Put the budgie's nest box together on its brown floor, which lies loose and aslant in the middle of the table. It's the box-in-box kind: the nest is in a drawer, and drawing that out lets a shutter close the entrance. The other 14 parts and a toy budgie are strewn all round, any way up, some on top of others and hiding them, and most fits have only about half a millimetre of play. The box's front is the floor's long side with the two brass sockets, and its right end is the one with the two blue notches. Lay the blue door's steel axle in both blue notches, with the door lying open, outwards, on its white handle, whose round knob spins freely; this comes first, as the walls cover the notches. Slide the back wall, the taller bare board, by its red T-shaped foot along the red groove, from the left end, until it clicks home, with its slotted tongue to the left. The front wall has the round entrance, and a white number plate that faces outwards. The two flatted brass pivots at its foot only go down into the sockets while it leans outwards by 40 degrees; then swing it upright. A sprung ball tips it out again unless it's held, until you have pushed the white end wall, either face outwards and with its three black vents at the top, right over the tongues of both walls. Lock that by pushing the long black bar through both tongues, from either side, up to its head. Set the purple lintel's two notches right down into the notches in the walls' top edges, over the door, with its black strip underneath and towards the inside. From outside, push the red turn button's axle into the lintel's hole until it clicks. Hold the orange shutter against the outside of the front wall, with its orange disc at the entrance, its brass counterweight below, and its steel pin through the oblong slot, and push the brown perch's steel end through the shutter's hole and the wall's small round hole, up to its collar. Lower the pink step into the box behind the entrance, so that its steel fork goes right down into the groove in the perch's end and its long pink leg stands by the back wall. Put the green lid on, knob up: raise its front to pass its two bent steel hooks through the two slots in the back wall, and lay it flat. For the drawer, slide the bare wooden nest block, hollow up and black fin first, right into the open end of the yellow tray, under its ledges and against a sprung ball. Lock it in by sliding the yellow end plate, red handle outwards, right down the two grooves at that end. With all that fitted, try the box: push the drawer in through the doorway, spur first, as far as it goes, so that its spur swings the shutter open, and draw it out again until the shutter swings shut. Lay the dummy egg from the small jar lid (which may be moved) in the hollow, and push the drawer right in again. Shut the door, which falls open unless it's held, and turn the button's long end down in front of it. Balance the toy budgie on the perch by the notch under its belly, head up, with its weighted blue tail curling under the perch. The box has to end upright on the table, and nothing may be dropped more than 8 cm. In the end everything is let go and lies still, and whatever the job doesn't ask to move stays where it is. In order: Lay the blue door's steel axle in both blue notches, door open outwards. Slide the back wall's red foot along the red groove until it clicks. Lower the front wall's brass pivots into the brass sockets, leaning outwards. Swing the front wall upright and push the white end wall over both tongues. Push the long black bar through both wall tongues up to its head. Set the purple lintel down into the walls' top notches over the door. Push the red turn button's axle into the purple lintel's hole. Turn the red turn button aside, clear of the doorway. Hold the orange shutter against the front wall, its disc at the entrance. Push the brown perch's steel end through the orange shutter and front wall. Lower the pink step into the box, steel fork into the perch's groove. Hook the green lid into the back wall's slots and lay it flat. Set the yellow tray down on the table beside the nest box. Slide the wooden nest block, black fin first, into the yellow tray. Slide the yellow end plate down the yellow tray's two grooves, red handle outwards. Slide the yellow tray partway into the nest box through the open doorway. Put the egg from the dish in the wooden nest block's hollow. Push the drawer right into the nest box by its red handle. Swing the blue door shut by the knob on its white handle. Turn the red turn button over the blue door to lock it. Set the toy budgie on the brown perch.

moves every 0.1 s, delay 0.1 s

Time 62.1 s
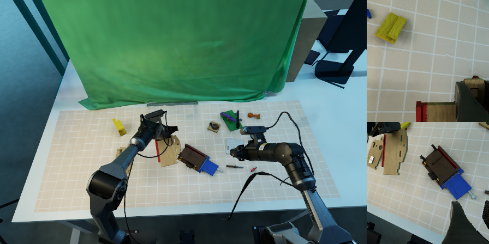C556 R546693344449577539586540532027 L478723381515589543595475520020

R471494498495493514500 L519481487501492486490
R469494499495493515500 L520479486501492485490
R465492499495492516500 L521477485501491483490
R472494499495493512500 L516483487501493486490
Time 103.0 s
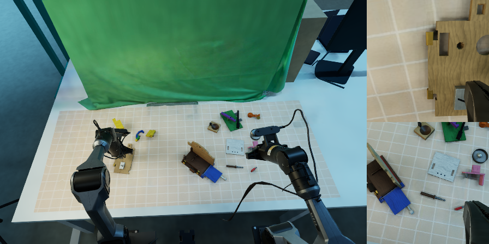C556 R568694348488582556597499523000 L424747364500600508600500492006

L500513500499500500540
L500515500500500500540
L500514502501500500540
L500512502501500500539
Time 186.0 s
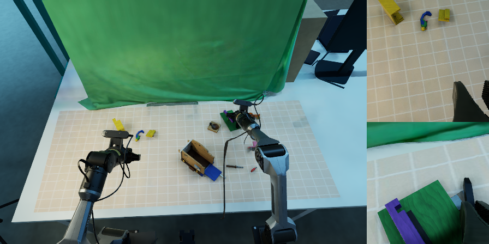C556 R572755431507573568599505484007 L444697345505583555600500492026

R498475498501500500494 L523502511507495488505
R496470498502500500494 L531502514509494484500
R485469497503499503494 L536502514510493480500
R475470495504497505494 L538500513511493478500
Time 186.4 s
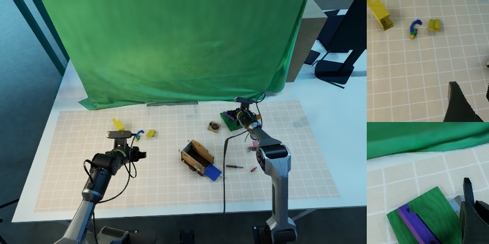C556 R572748431507572569599506484007 L451698349511578562599488497033

R465472493504496508494 L535498509509494479500
R458473492504495509494 L532497507508496481500
R458473493505494509494 L527497505506497483500
R458472493506494510494 L526497503505497483500
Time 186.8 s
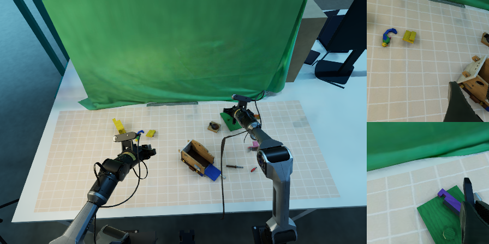C556 R563740428499570571598515487007 L462699352523567570594467501033

R458471492506494510494 L525496501504497483500
R457471491506495511494 L525496500504498483500
R468478494505496508494 L517496500503499488500
R469478493505496508494 L517496499503499488500
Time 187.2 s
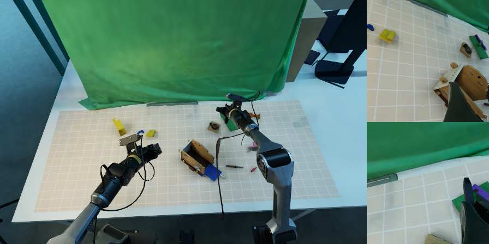C556 R552733425490567574597524491007 L469699352531560574588452502033

R467476490506496509494 L519496498503499487500
R462472488506496510494 L522495497503499484500
R470477492505496508494 L515496498502500489500
R469476490505497509494 L515495497502500490500
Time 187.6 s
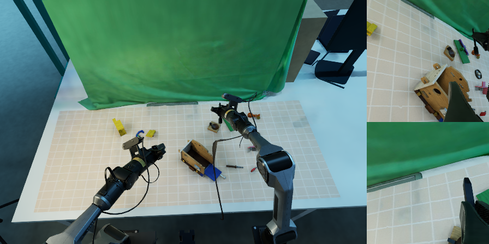C556 R542727421480562576594534496007 L475699352539552576578438503033

R467474487505497510494 L517495496502500488500
R465471484506497511494 L521495495501500485500
R472476489505497509494 L514495497502501490500
R472475487505498510494 L514495496502501490500
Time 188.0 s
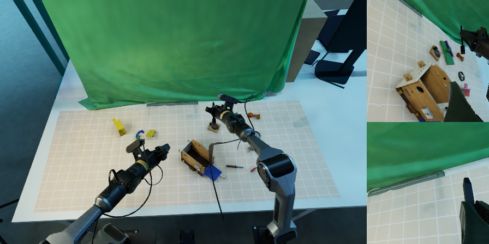C556 R535721417474558577591542500008 L480698351544546577570428503033

R470474484505497511494 L516496494501501488500
R468470481506497512494 L519496492500501484500
R474475487505498510494 L514496494500501488500
R476474485505498510494 L513496494500501488500
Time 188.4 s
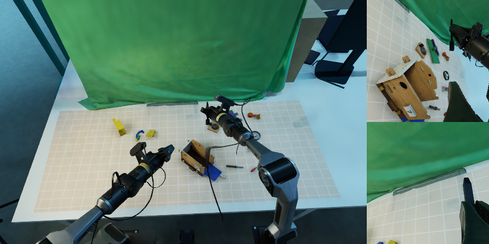C556 R525714411465551579585553504008 L485697349551538577558419502033

R475473481505498511494 L514496493500501487500
R472469477506499513494 L517495491499502485500
R478475483505499510494 L512496493499501489500
R479474482504500511494 L512496493499502489500
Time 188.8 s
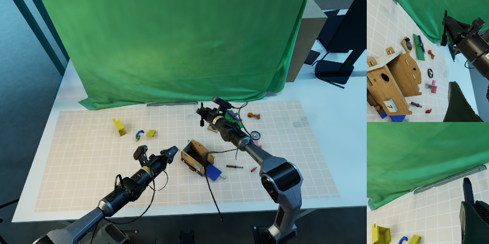C556 R518707405459543580579562507008 L490695347556530577545411502033

R479472478504500512494 L513497491499502488500
R478468473505501514494 L516496489498503485500
R478466469505501515494 L517495488498504485500
R482467467504502516494 L517495488497504484500
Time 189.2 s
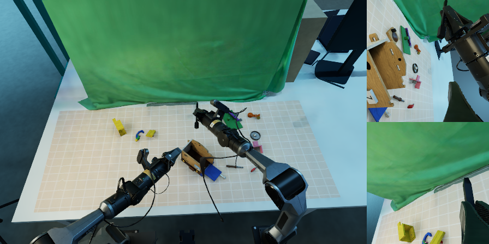C556 R513699398454535582569572508008 L494694344562522576531405502033

R486470469504502515494 L515496488497504485500
R491472467503503515494 L515495486497504485500
R494473465502504516494 L516495484497505483500
R496478470501504514494 L514496487497504486500
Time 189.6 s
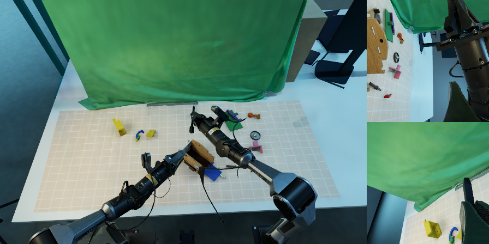C556 R509690386451526584557582508008 L498692340568512573512401505033

R501481469500506514494 L513495487496505484500
R505484465499507514494 L514494486495506483500
R506488472499505511494 L512496488496505487500
R511492472498506510494 L513496489497505488500
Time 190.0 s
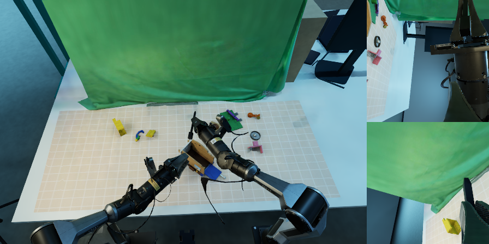C556 R510685377453520586545589504008 L501690336571503570495401509033

R514495470496507511494 L513496489497505489500
R513497474497507509494 L511497491498504491500
R513500477496507507494 L511498495498503493500
R513503480496506505494 L511500499499503495500
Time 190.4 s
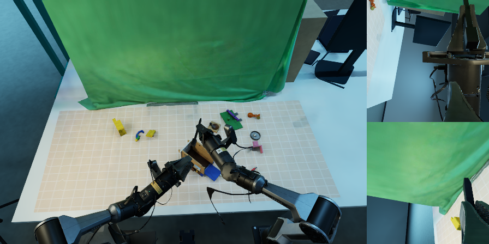C556 R515684367458518589533594496008 L506688333575494566481403513033

R513504481496505505494 L511500500499502496500
R512504483496504504494 L510499500499502497500
R507502488498503502494 L508498500
R505502491498502501494 L507497500
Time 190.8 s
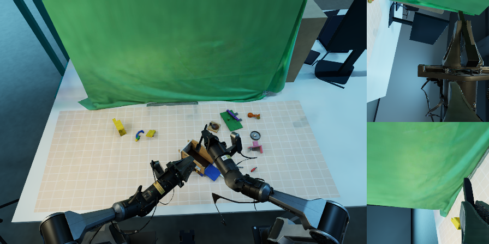C556 R519685362462520590527596490007 L507689333575492565477404515033

R504503492498502501494 L505497500
R504503492 L505497499
R504503492498501501494 L504497499
R504502493498501501494 L504497499
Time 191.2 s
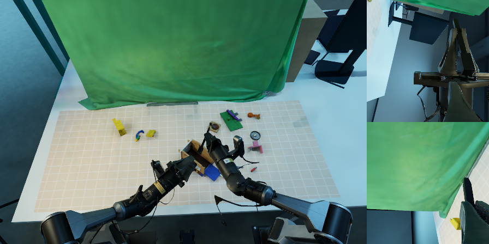C556 R522686359465522591525596487007 L508688333575492565476404516033

R503502493498501501494 L503498500
R502502494 L503499500
R500501496 L502499499
R499500497
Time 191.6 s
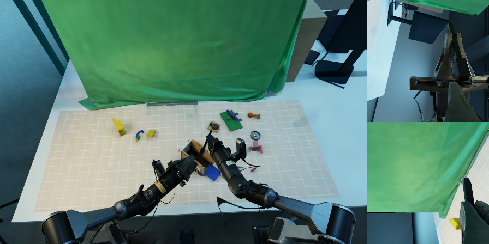C556 R524687358466523591523596484007 L509688333576492565476404516033

R498499498
R498499498
R497499499
R497499499
R498499499
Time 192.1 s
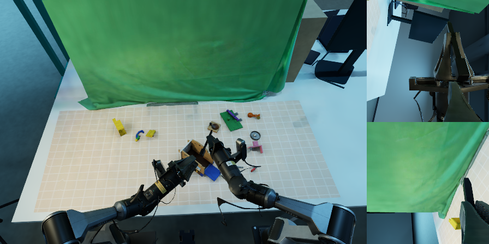C556 R524687357466523591523596484007 L509688333576492565477404515033

R498499499
hold
hold
hold
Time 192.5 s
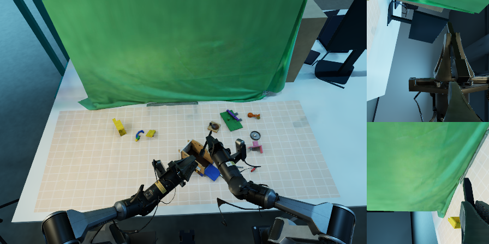C556 R523687357465523591524596485008 L509688333576492565477404515033

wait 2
L506499504
L512499508499501499500
L512500508
L511500508
L509500509
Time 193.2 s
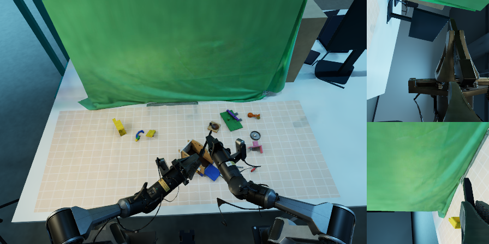C556 R523687357465523591524596485008 L513687335577492563477404516033

L507500509
L506500509
L503500507
L504500507
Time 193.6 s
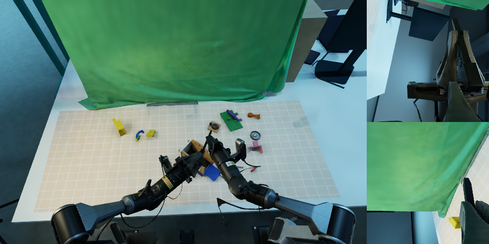C556 R523687357465523591524596485008 L515687336577492563477404516033

L504501507
L505502508
L503502506
L501501505
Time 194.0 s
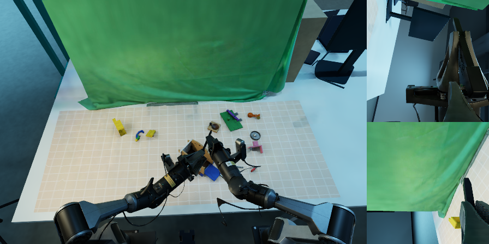C556 R523687357465523591524596485008 L517687338577492563477404516033

L499501504
L499501503
L499502503
L499502503
L498501503
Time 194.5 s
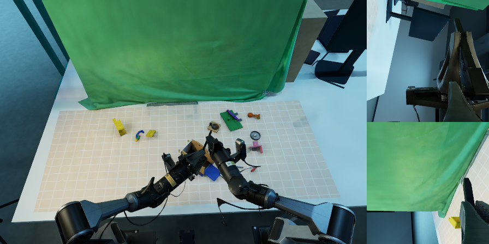C556 R523687357465523591524596485008 L518687338577492563477404516033

L498500502
hold
hold
hold
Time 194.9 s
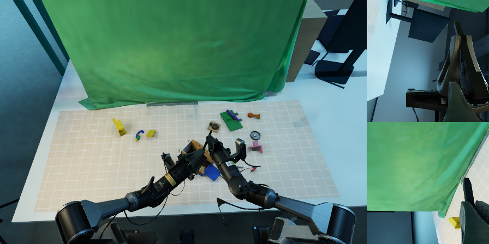C556 R523687357465523591524596485008 L517687339577492564476404516033

L500500500500500500467
L500500500500500500467
L500500500500500501482
L500501499500500501487
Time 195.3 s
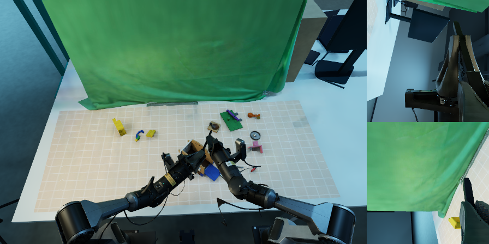C556 R523687357465523591524596485008 L517687339577491564476404516014

L500501499500500501487
L500501499500500501487
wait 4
R500500500500501500514
R501500501500501500513
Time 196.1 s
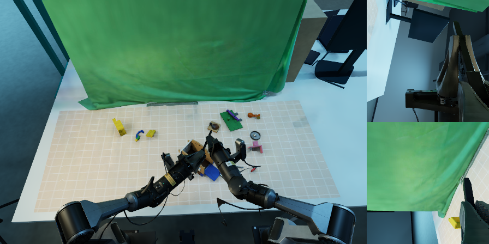C556 R523687357465523591524596485008 L517687339577492564476404516014

R501500501500501500509
hold
hold
L500498500
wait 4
R503498492
R506497484
